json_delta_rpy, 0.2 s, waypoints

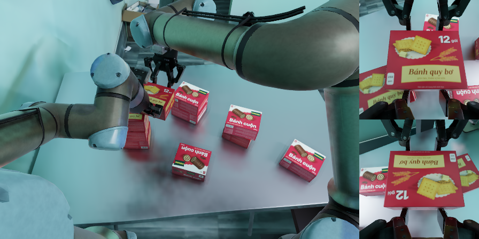R 522 64 237, -39 16 -91, 36 93 1, 48. L 416 105 235, 39 -15 -91, -36 -93 0, 48. Camera -111 8 884, 61 -1 -79, 0 -100 0

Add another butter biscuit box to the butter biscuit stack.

{"right": {"position": {"x": -1.0, "y": 26.8, "z": -1.1}, "rotation": {"roll": -0.4, "pitch": 0.3, "yaw": 4.8}}, "left": {"position": {"x": -2.2, "y": 19.0, "z": 0.8}, "rotation": {"roll": 0.0, "pitch": -0.2, "yaw": 5.0}}}
